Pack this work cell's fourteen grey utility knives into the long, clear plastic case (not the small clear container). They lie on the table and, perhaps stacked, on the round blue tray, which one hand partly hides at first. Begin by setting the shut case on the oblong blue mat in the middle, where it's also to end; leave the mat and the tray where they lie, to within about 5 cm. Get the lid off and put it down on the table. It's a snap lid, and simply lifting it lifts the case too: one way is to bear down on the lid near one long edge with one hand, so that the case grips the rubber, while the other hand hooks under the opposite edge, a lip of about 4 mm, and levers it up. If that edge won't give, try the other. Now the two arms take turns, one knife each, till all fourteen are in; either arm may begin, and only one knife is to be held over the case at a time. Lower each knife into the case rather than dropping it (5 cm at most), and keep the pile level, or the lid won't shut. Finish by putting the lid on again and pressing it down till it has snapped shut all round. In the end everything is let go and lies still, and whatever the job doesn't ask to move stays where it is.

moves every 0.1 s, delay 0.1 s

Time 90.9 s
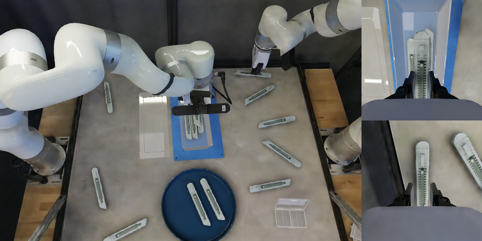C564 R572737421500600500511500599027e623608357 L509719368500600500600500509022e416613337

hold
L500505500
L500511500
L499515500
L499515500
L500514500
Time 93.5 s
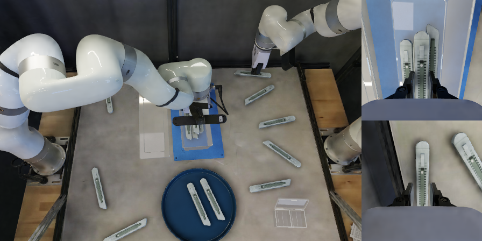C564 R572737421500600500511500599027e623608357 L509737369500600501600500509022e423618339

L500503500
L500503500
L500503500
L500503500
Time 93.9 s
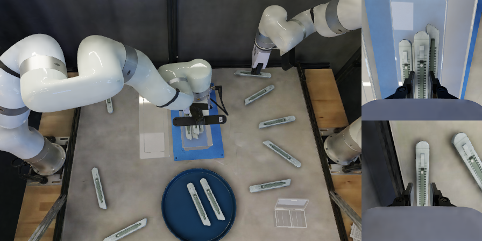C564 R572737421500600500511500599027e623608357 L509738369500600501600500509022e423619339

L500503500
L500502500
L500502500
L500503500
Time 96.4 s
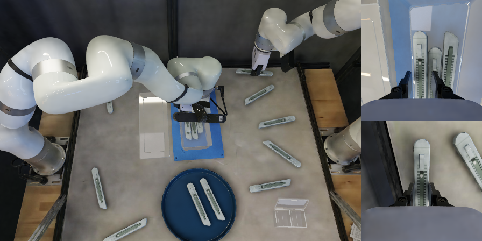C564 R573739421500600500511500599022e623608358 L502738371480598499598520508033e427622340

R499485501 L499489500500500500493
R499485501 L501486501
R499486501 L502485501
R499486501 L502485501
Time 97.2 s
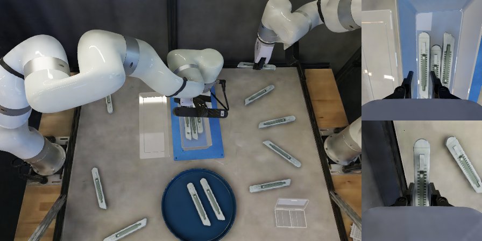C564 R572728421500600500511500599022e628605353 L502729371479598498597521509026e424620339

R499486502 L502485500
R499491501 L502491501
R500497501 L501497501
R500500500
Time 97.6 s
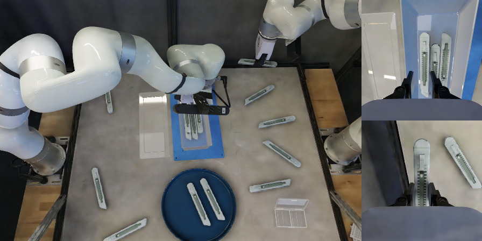C564 R572724421499600500511500599022e630605352 L503724371480598499598520509026e423619339

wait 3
L502500496e501500499
L507500485501498499500e501500495
L513500469502496498500e501499489
L517500453502496497500e501498484
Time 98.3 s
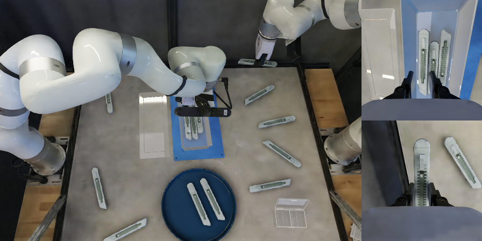C564 R572724421499600500511500599022e630605352 L505724365481598500597519513026e423618336

L519500440503495496500e500497481
L518500430503494495500e499497478
L515500421502494495500e498496476
L510499417501494495500e496496475
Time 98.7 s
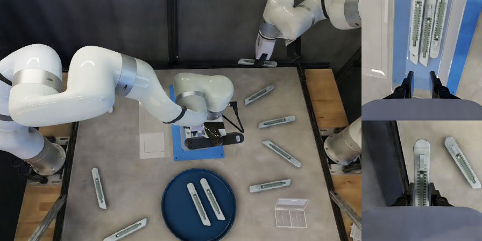C564 R572724421499600500511500599022e630605352 L513724338488599502596511525026e423617328

L506499416501494494500e495496475
L501499419500494494500e493496476
L496499423499495495500e493497479
L492499432499495496500e493497482
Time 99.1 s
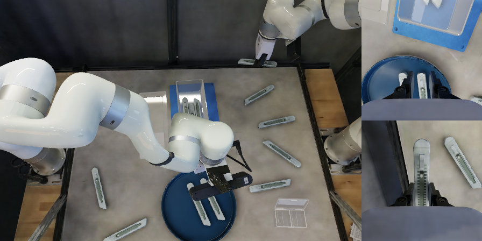C564 R572724421499600500511500599022e630605352 L515724309496600502594503534026e421616320

L491498443499496497500e494498485
L492499458499497498500e495498489
L495499475e497499494
L497500491e499500498
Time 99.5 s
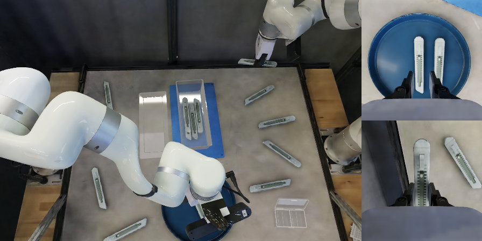C564 R572724421499600500511500599022e630605352 L512723287500600501592500540026e419615314

L500500498
hold
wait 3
R497499499500498500490e498500501
R488499495499491499490e494502502
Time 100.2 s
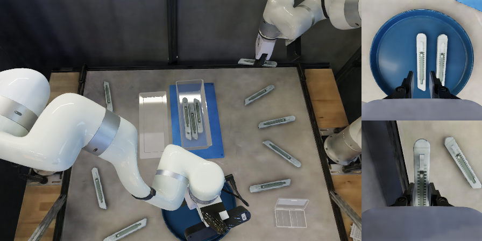C564 R572724421499600500510500599022e630605352 L512723287500600500592500540026e419615314

R475498490499482497490e488503503
R462497485499474497490e483505504
R451496478499468497490e479507504
R446496470498464496490e475508503
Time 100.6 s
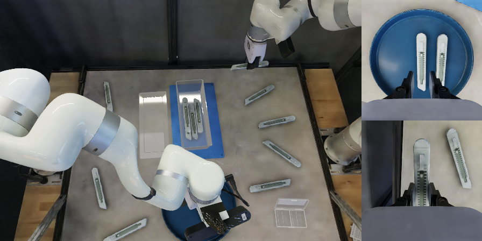C564 R561723416504600499480502598022e625606353 L512723287500600500592500540026e419615314

R441496462497459496490e472510501
R439496456497457496490e471512499
R441497450496457496490e470513497
R445497445495458496490e471514495
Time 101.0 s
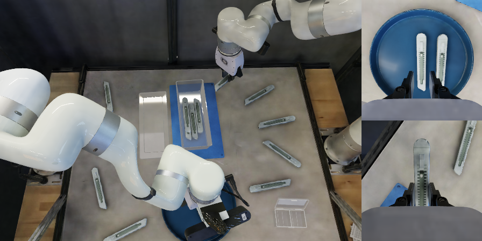C564 R539722399512599499427510568022e614610353 L512723287500600500592500540026e419615314

R451497445495460496490e473514493
R456498445495463497490e475514491
R464498449496468498490e479512491
R473498457496474498490e483510492
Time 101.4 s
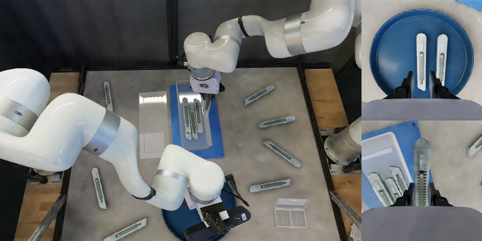C564 R521721377518598500403518516022e603616350 L512723287500600500592500540026e419615314

R481499467497480498490e487508494
R489500481499489499490e492505496
R495499492499496500490e497502498
R499499499
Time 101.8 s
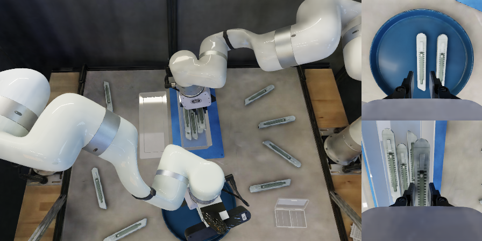C564 R515721365520598502403521491022e599619348 L512723287500600500592500540026e419615314

hold
hold
hold
L500506500500499500511
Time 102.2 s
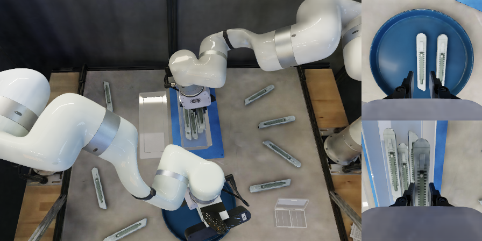C564 R514721365520598501403520490022e599619348 L512723287500600500592500540026e419615314

L500511500500499500511
R500506500 L498515500500500500509
R500511500 L498516500
R501514500 L498516501
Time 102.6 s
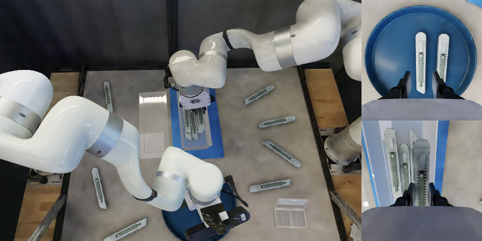C564 R514722365520598501402520490022e598619348 L512727286501600500591499540037e420616313

R501514500 L499516501
R501514500 L499515501
R501514500 L499515500
R501514500 L499515500
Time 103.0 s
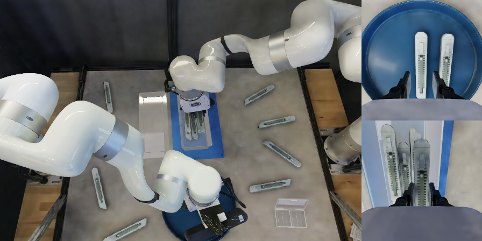C564 R514728365520598501402520490022e597621348 L512733286500600500591500540037e422618313

R501514500 L499516501
R501514500 L499516501
R501514500 L498516501
R501514500 L499509501500500501463
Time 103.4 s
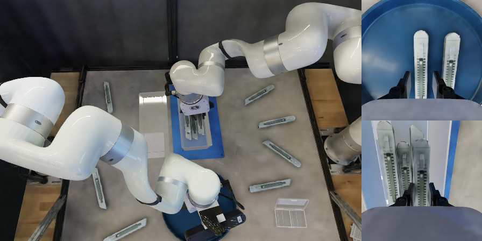C564 R514734365520598501402520491022e595623348 L512740286501600500592499540037e425620312

R501514500 L499503501500500501463
R500508500500500500514 L501499500500500500474
R499502500500500500505 L500500499500500500479
L500500499500500500479
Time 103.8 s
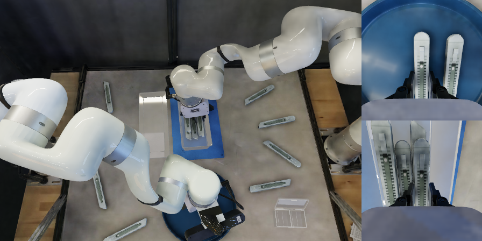C564 R514737365520598501403520490028e593624349 L512741287499600500591500540022e426621312

L500500500500500500479
R500495500 L500494500
R500489500 L500489500
R498485500 L501486499
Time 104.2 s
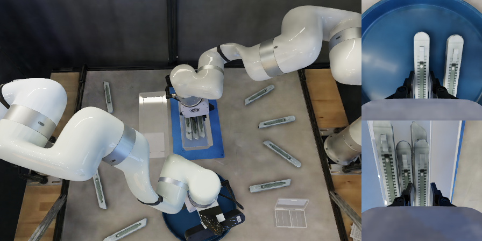C564 R515736365521598501403521491027e594623349 L511740287499600500591501540022e425621312

R497485500 L501486499
R498486500 L501485500
R498485499 L501485500
R498485499 L501485499
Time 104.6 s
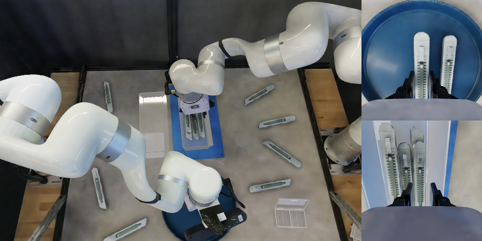C564 R514731365521598501403521491027e595622348 L511734287499600501591501540022e423618313

R498485499 L500486499
R498486499 L501486499
R498485500 L501486499
R498485500 L501486499
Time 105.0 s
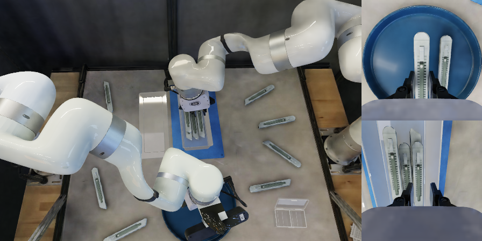C564 R514725365521598501403521491027e597620348 L511729287499600501591501540022e421617313

R498485499 L501485499
R498491499 L501491500
R498497500 L501496499
hold
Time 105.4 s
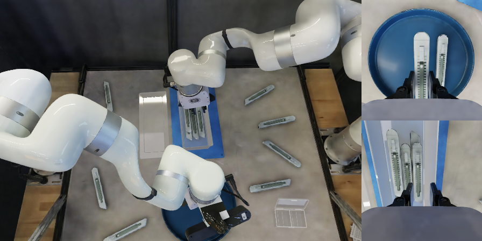C564 R513720365520598501402520491027e598619348 L512724287500600500591500540022e419615314

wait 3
R502500502500501500500e501499500
R508502509501505501500e506496502
R517504520502511502500e512491505
R527506528502515502500e518488507
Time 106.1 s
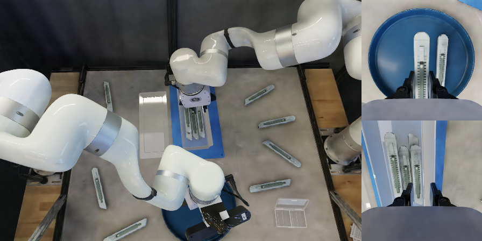C564 R515721367519598501402519496027e600618348 L512724287500600500591500540022e419615314

R536509533502519503500e524485507
R545511536502522503500e528483505
R554513536502524503500e532483503
R560514534502526504500e535483501
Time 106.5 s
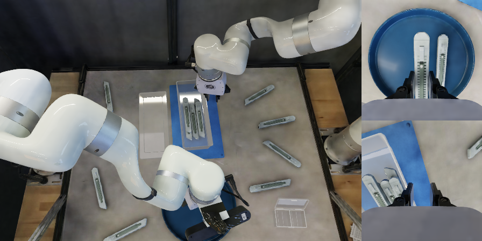C564 R529724381513599500404512526027e610612350 L512724287500600500591500540022e419615314

R565515529501527504500e536484498
R567516522501527503500e535486495
R565516516501526503500e533488493
R561515509501524503500e531490491
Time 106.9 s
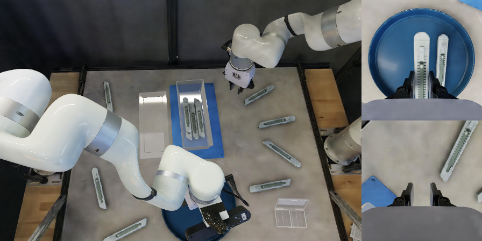C564 R556730394504600499424504565027e625605349 L512724287500600500591500540022e419615314

R555513504501522503500e527493490
R545512500500517502500e522495490
R533509498500512501500e515497492
R520506498500508501500e509498495
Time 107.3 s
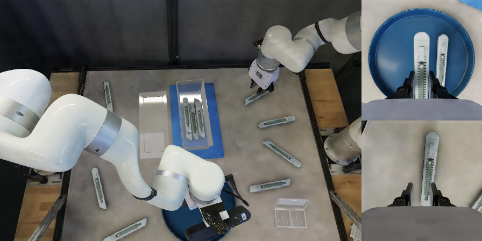C564 R573734396500600500442500582027e634603346 L512724287500600500591500540022e419615314

R508502498500503501500e505499497
R503501499
hold
hold
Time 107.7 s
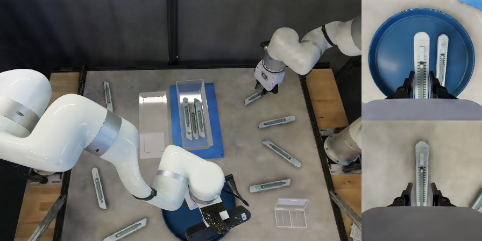C564 R576735395499600500446500584027e636603345 L512724287500600500591500540022e419615314

hold
L501500505e500499502
L504500517500502500490e500499505
L508499534500504500490e501499510
L510499551500504500490e501499515
L510498564500504500490e501498519
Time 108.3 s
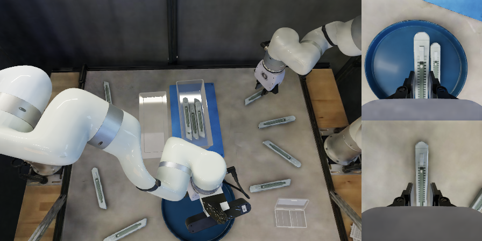C564 R576736395499600500446500584027e636603345 L514724298499600500594500534022e419615318

L508498573500505500490e500498522
L505497580500506499490e499498524
L501497584500506500490e498498525
L495497584500506500490e497499525
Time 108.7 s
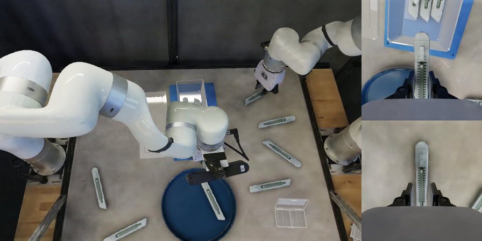C564 R576736395499600500446500584027e636603345 L516723330499600500597501523022e419614327

L492497581500506499490e495498524
L487498575500505500490e494498521
L485498565500505500490e494499518
L485498554501504500490e494499515
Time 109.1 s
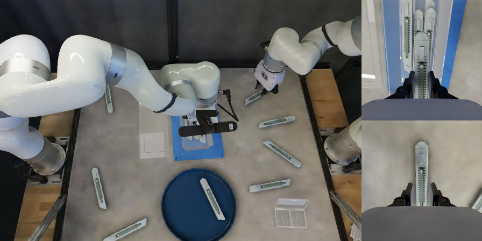C564 R576736395499600500446500584027e636603345 L512722357500600500599500514022e418614334

L488498540501503500490e495499512
L493499523e497500507
L497499509e499500502
L499499502
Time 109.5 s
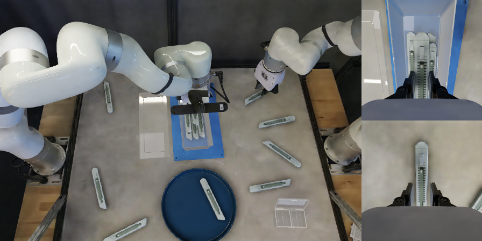C564 R576736395499600500446500584027e636603345 L508722371500600501599500510022e416613339

hold
hold
hold
L500506500
L500511500
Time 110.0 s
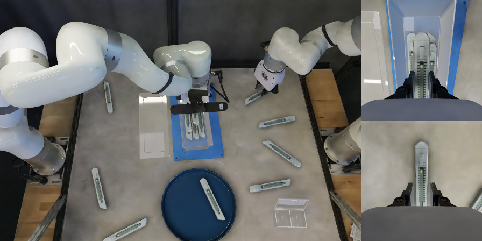C564 R576736395499600500446500584027e636603345 L508722371500600501599500510022e416614339

L499514500
L499514500
R500505500500500500518 L499514500
R500510500500500500518 L499514500
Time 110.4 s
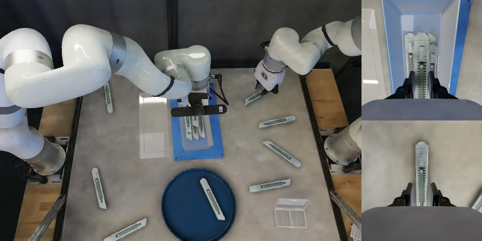C564 R576736395499600500446499584029e636603345 L508727371500600501599500510022e418615339

R501513499500501499513 L499514500
R501513499 L499514500
R501513499 L499514500
R501514499 L500514500
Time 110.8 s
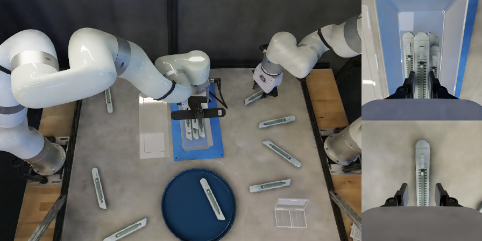C564 R576740396499600500447499585044e633603348 L508732371500600501600500510022e420616340

R501509499500500500460 L500514500
R502503499499500500460 L499513499
R501500500500500500468 L499508499499500500514
R500500500500500500479 L499503500
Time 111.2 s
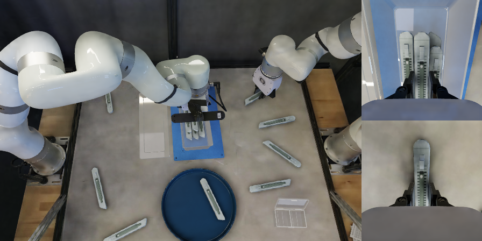C564 R576743395499600500447499585022e631604350 L508737371500600500600500510023e422618341

R500500500500500500479
R500500500500500499479 L500500500500500500495
R500494500 L500495500500500500491
R499489500 L501489500500500500493
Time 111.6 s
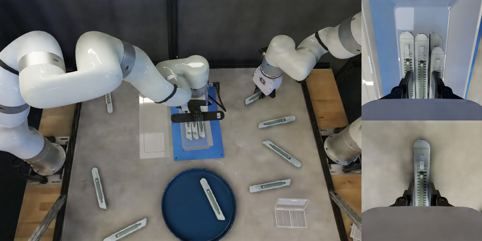C564 R577743395500600500447501585022e632604349 L507737371500600500599500510028e421618341

R498486501 L501486500
R499486501 L501486500
R499486501 L501486500
R499486501 L501486501
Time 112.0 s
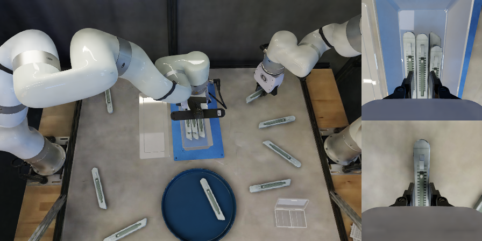C564 R577737395500600500447500585022e635603346 L507732371500600500599500510027e419616340

R499486500 L501486501
R498486500 L501486500
R498486501 L501486500
R499486501 L501486501
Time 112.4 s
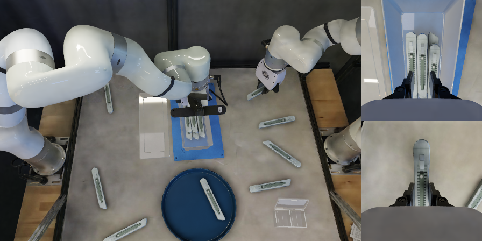C564 R577732395500600500447500585022e638602343 L507727371500600500599500510027e418615340

R499492501 L501492501
R499497501 L501497501
hold
hold
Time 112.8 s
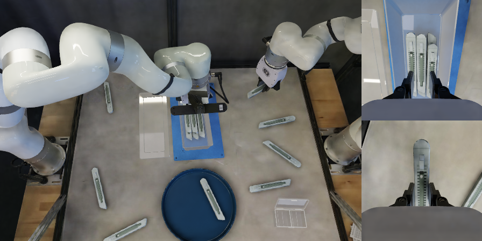C564 R576730395500600500447500585022e640602342 L508724371500600500599500510027e417614339

L502500496e501500499
L507500486500498500500e503501496
L514501471500496500500e506503492
L519501457500496500500e509504488
L523501445500495500500e511505484
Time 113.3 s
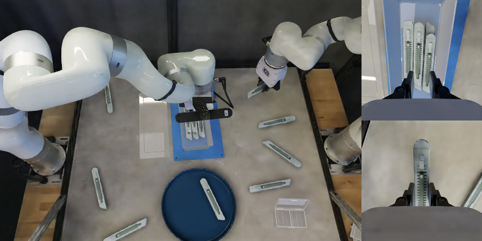C564 R576730395500600500447500585022e640602342 L512724364500600500599500516027e418615337

L524501435500494500500e512506481
L522501428500494500500e512507479
L518501423500493500500e511507477
L515501420500493500500e510507475
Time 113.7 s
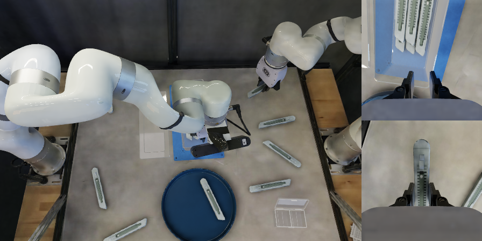C564 R576730395500600500447500585022e640602342 L520725337500600500596500527027e423617329

L510501421500494500500e508508475
L506501426500494500500e506507476
L502501433500495500500e504506478
L499501444500496499500e503505481
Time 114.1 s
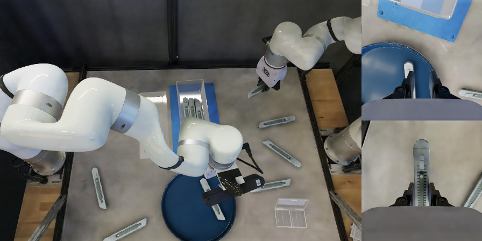C564 R576730395500600500447500585022e640602342 L524725302499600500592500539027e426620319

L498501458500497499500e501503486
L498500476e501503492
L499500491e501502497
hold
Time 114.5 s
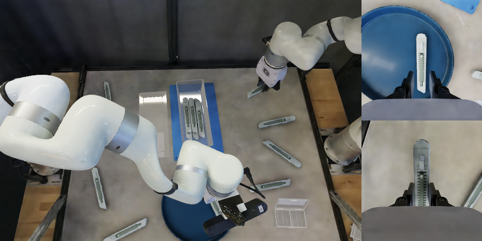C564 R576730395500600500447500585022e640602342 L523725291500600500591500542027e427621314

hold
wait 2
R491499500500497501490e497500502
R469495499501487502490e488502507
R439490496503475504490e477504512
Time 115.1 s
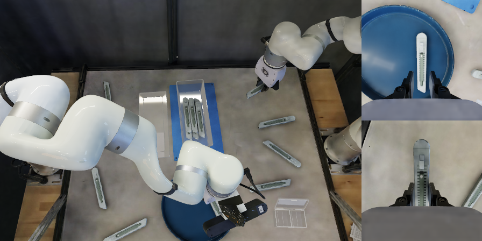C564 R573729395499600500443499582022e638602343 L523725291500600500591500542027e427621314

R412487487504465506490e466507515
R395486473504459507490e457511514
R389487458503457508490e453514509
R395488448503458509490e454517504
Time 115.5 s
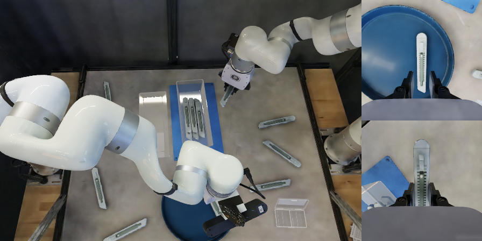C564 R538725387490599502409490540022e625605347 L523725291500600500591500542027e427621314

R410491444503463508490e459517499
R431493447502472507490e468515497
R458496465501483504490e480510497
R484498487500494502490e492504499
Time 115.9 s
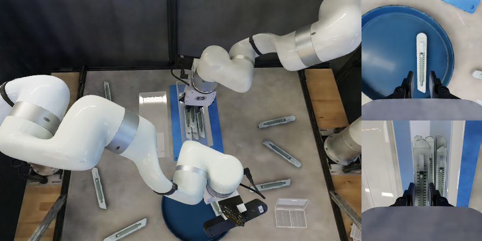C564 R505722365480598498402480493022e610611348 L523725291500600500591500542027e427621314

R497499499
hold
hold
hold
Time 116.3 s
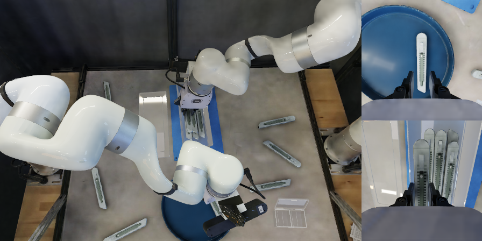C564 R503721364479598497403479490022e608612347 L523725291500600500591500542027e427621314

L500501495500500500518
L500501490500500500518
L500501487500500500513
L500501488
